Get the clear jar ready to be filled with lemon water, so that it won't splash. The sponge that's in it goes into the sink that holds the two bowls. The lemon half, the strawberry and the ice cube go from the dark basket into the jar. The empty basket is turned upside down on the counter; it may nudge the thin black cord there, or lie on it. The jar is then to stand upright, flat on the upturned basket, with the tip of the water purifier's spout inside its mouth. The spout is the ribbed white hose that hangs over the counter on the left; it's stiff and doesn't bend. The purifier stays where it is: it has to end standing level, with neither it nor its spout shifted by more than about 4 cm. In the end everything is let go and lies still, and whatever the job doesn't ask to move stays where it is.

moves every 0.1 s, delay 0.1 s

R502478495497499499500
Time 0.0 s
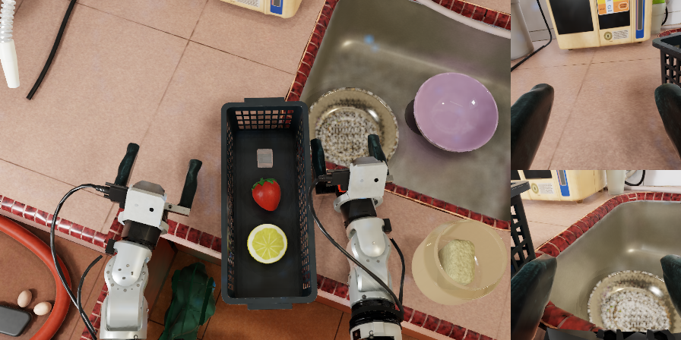C571 R533726340488509599599513511073e541707251 L467713331525507597595517474073e458711238

R505455490494498499500
R505436486493497498500
R504432485492497499500
R506443476487495498494
R513451469483495497494
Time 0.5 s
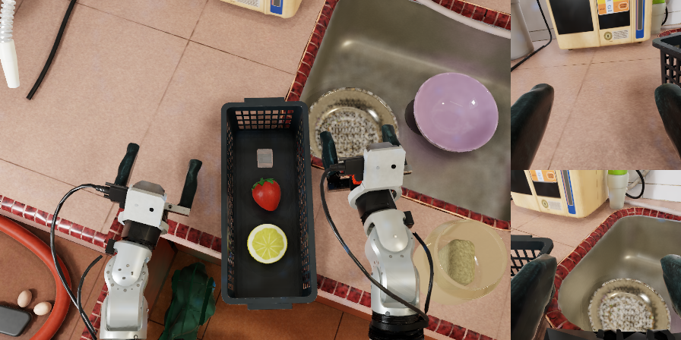C571 R535706335485519597599510514072e547707249 L467713331525507597595517474073e458711238

R516469463480494496490
R517484460478494497492
R512497472483496498500
R508501471484494498492
R510503468482493499492
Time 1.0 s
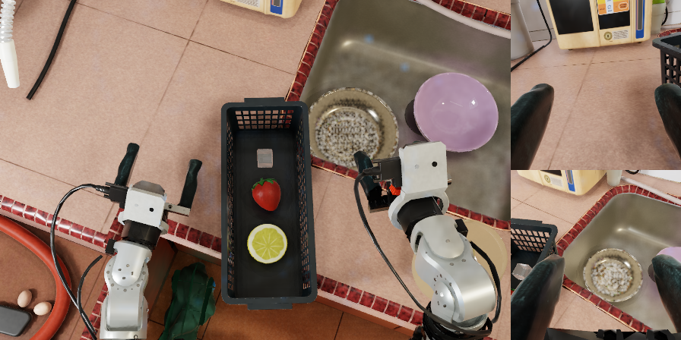C571 R543694321482545588598506517059e560696256 L467713331525507597595517474073e458711238

R512501461479492499488
R509502460479491501492
R510503461478492501488
R512502463479494500492e533415451
R507498470483495502488
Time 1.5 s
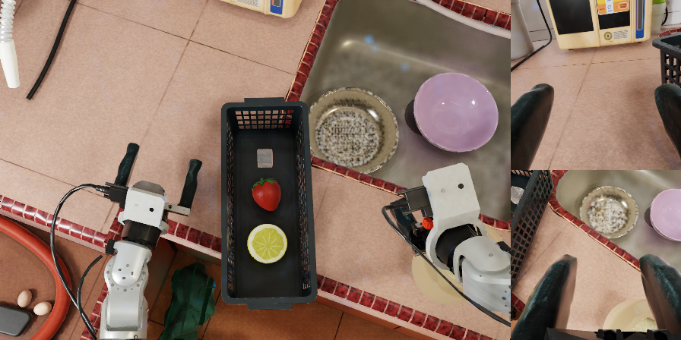C571 R552698303482574565597502525041e579675244 L467713331525507597595517474073e458711238

R502495477488495504492
R504491483491497502500
R505489493496499501500
R506490495497500500492
R507492494497500500491
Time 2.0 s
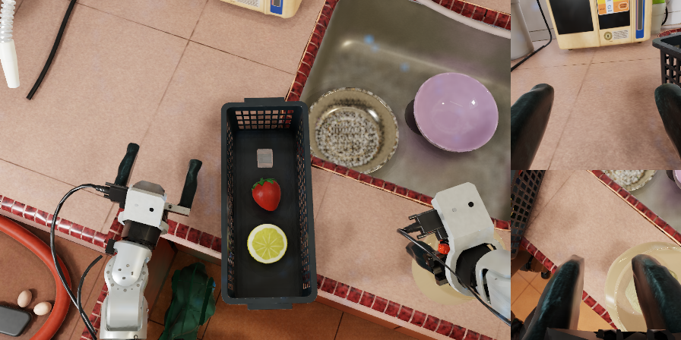C571 R555699291477586546595509531030e582657236 L467713331525507597595517474073e458711238

R509492494497500499495
R509492496498500498500e498490497
R509492497499501498500e498489496
R508491499500501498500
R506489502501500499500
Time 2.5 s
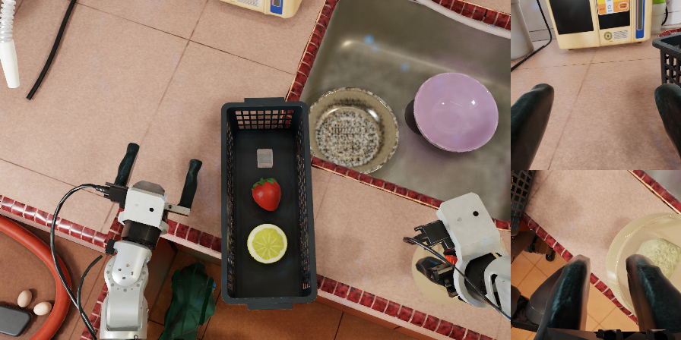C571 R557700286477590537594511532024e581655235 L467713331525507597595517474073e458711238

R507490501500500498500
R507492502
R505493503
R504492505503502499500
R504492506504502500500
